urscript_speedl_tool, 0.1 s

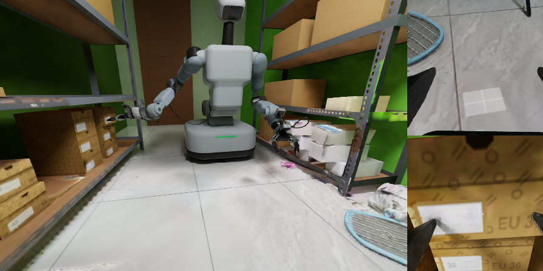R -623 154 978, -98 18 -9, -10 0 100, 101. L 417 282 678, -2 57 -82, -100 -3 1, 101. Camera 401, 0 27 96, 100 1 0

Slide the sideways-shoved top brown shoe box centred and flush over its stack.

speedl(in_tool([0.006, -0.009, 0.054, -0.02, 0.01, 0.02]), a=5) # right
rq_move(0) # right
speedl(in_tool([0.000, 0.000, 0.000, 0.00, 0.00, 0.00]), a=5) # left
rq_move(0) # left
